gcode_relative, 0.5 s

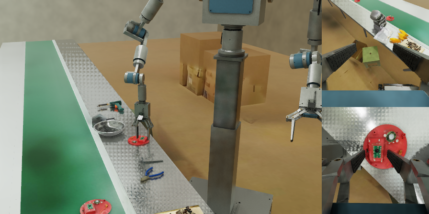R 111 -455 21, 0 0 -100, 12 -99 0, 60. L 561 406 353, 73 3 -69, 2 -100 -3, 92. Base. Camera 1733 378 875, -86 -38 -34, -41 91 0

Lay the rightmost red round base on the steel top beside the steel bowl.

T1 G91 G1 X2.6 Y3.9 Z14.8 A0.3 B-0.3 C0.3 S75.0
